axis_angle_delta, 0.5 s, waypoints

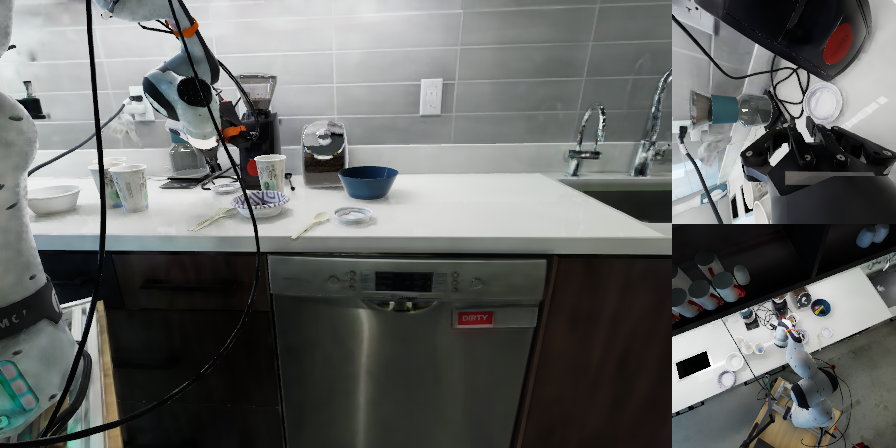R 423 551 94, 23 77 -60, 10 -63 -77, 26. Camera 141 -564 297, 51 79 -34, 84 -55 -3

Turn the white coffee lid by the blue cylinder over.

position: -0.3 -6.2 -4.3; rotation: -0.15 0.58 -0.80 24.6; gripper: 2.5
